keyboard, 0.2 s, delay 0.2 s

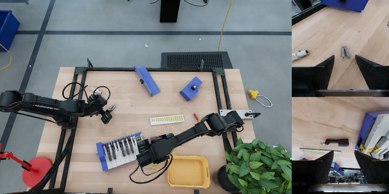R 30 945 191, -12 87 49, -97 1 -24, 54. L -241 977 383, 50 76 41, 65 -2 -76, 55. Camera 1013, -1 91 42, 100 2 0

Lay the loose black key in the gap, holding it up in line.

R> d5 r12 w2 L> x1
